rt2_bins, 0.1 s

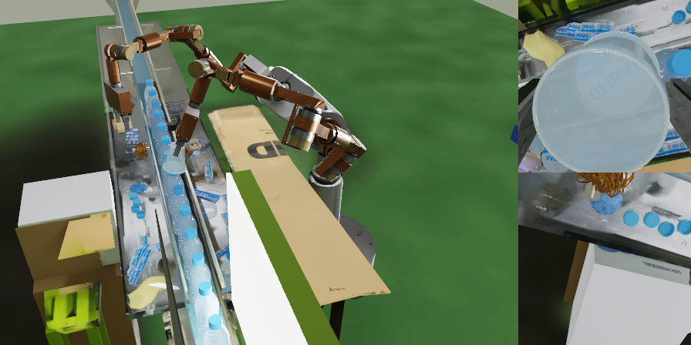R 874 -148 294, 2 6 -100, -12 99 6, 84. L 793 276 394, 40 -6 -91, -41 -90 -12, 51. Base. Camera 1175 1589 1222, -37 -74 -56, -89 45 0

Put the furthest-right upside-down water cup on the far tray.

0 122 120 137 127 129 127 1 148 115 122 126 127 132 119 128 128 128
